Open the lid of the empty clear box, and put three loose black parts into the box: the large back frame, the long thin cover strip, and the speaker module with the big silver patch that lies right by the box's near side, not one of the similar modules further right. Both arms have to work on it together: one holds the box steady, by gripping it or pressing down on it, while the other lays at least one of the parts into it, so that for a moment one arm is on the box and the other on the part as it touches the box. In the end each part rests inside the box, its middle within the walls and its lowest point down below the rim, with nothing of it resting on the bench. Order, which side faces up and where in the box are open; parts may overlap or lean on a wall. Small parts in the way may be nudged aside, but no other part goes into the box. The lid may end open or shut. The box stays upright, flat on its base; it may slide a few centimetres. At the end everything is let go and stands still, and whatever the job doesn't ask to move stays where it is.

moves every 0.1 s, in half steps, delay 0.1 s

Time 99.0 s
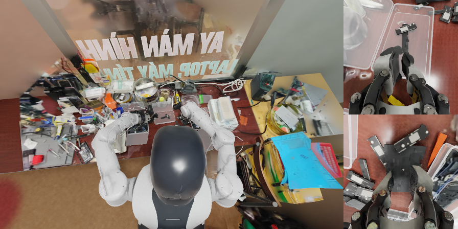C566 R527809380493599511585500553026e576726312 L473799383584546530533500406000e408713310

R479506489 L499504496
R481508488 L499504496
R488502492 L499504496
R493496494 L499504496
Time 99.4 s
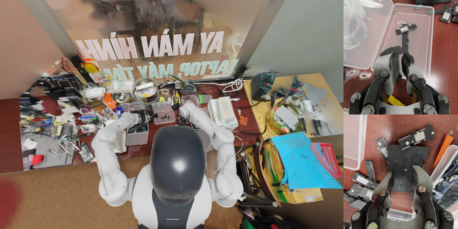C566 R525809379493599512585500553026e576726312 L473799383584546530533500406000e408713310

R497492497500500500538 L499504496
R503490503500500500538 L499504496
R503494503500500500526 L499504496
R501498502500500500507 L499504496
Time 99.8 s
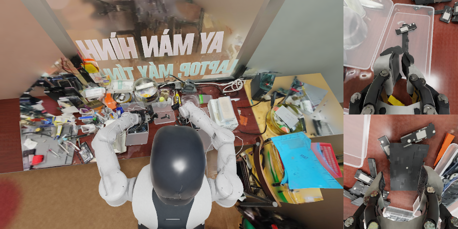C566 R524807379493599511585500553063e576725313 L473799383584546530533500406000e408713310

L499504496
L499504496
L499504496
L499504496
L499504496
L499504496
L499504496
L499504496
L499504496
L499504496
L499504496
R502506510 L499504496
R501512521502502499500 L499504496
R500514517 L499504496
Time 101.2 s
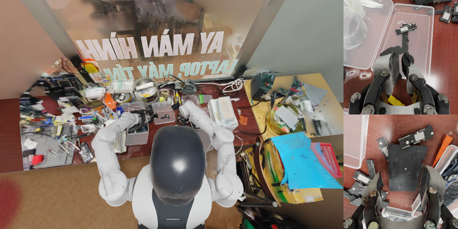C566 R525809381493599511585500553064e574725313 L473799383584546530533500406000e408713310

R500514506 L499504496
R500512500 L499504496
R500510500 L499504496
R498506501501500502492 L499504496
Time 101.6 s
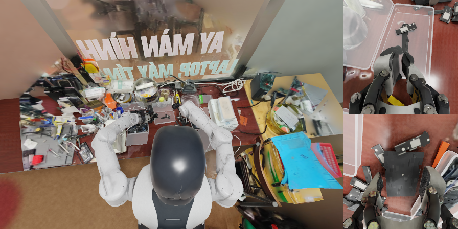C566 R525810382493599512585499552064e573726313 L473799383584546530533500406000e408713310

R500504500501500502492 L499504496
R500504500500500500495 L499504496
R503504501 L499504496
R502504499 L499504496
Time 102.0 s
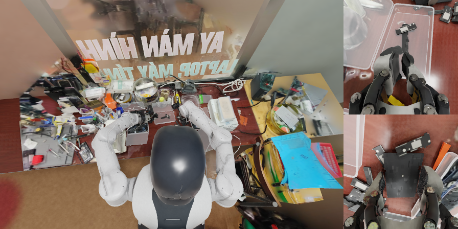C566 R524810382493599512585500553057e572726313 L473799383584546530533500406000e408713310

R502504499 L499504496
R502504499500500500489 L499504496
R502502499500500500489 L499504496
R502498499500500500492 L499504496
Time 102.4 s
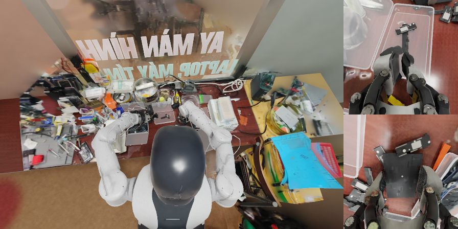C566 R524810382493599512585500553055e573726313 L473799383584546530533500406000e408713310

R504494499500500500492 L499504496
R505486492500500500492 L499504496
R504480483 L499504496
R504476482 L499504496
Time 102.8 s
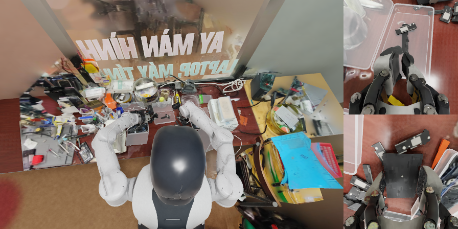C566 R525809380493599512585500552054e575725313 L473799383584546530533500406000e408713310

R503470484 L499504496
R501450491e528470507 L499504496
R499430496e527460509 L499504496
R501448504 L499504496
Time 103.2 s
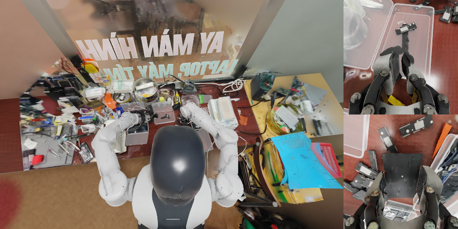C566 R526801377493599512585500552054e581723312 L473799383584546530533500406000e408713310

R500478504 L499504496
R500494500 L499504496
R500494500 L499504496
R497494499 L499504496
R497494499 L499504496
R498496501 L499504496
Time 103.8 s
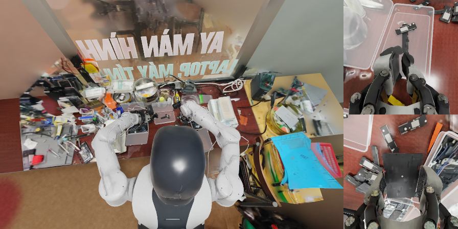C566 R526799377493599512585500553054e582720313 L473799383584546530533500406000e408713310

L499504496
L499504496
L499504496
L499504496
L499504496
L499504496
R472498510507508502490 L499504496
R442496522517514504490 L499504496
R433496521517512506490 L499504496
